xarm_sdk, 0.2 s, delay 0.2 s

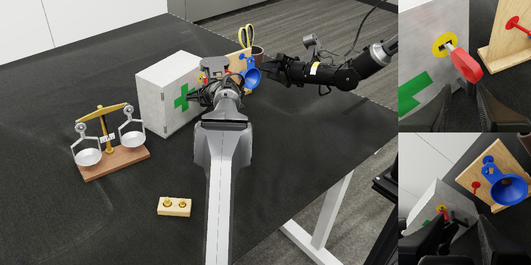R 408 -255 179, 95 19 -25, -6 -67 -74, 42. L 507 -124 101, 72 -40 -57, -49 -87 -1, 29. Camera -143 470 685, 59 -50 -64, -65 -76 -1
right.set_servo_cartesian([408.2, -255.5, 178.6, -108.9, -38.3, -66.6])
right.set_gripper_position(336)
left.set_servo_cartesian([506.9, -123.6, 101.2, -179.1, -55.3, -30.2])
left.set_gripper_position(233)

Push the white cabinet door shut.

right.set_servo_cartesian([407.8, -254.5, 177.2, -109.0, -38.2, -66.2])
right.set_gripper_position(329)
left.set_servo_cartesian([467.7, -83.8, 129.6, -181.5, -53.5, -27.4])
left.set_gripper_position(240)
